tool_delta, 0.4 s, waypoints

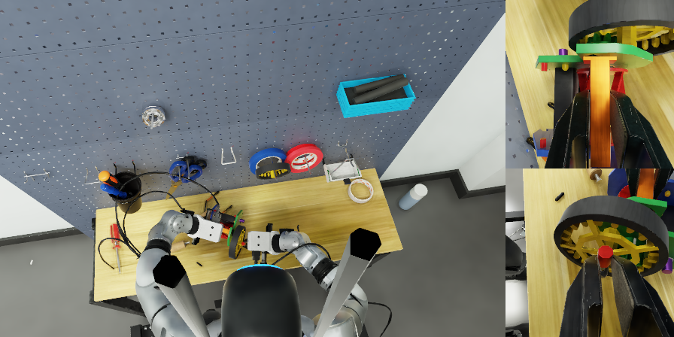R -10 1026 252, -79 59 13, 2 -18 98, 9. L -86 1027 296, 66 75 12, -24 35 -90, 13. Camera 1128, 1 90 43, 100 -1 0

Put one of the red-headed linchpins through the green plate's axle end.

R492500504500499500491 L500500500500500500487
